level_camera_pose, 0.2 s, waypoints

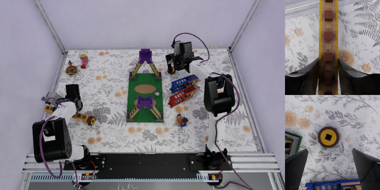R 187 866 711, -22 70 68, 95 -1 32, 82. L -431 901 421, -73 65 20, 27 1 96, 31. Camera 944, -1 86 51, 100 1 0
R547716428478570568595499532082 L392725355427565520527501596031

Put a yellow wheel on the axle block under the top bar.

R547718428477570567594500533083 L392725355426565520527501596000
